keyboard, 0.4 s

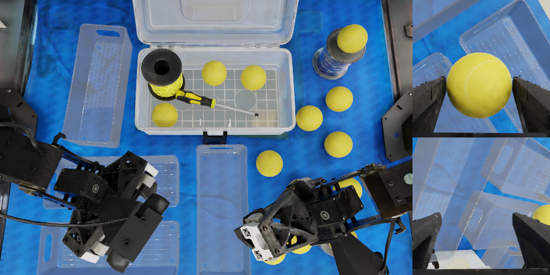R 77 499 -30, -52 83 -21, -72 -55 -42, 61. L -105 525 -25, 35 88 -31, -54 -8 -84, 53. Camera 678, 0 98 20, 100 0 0

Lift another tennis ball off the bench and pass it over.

R> d30 f23 s24 i13 q23 l6 L> a45 f18 s19 i6 e26 j11 x6
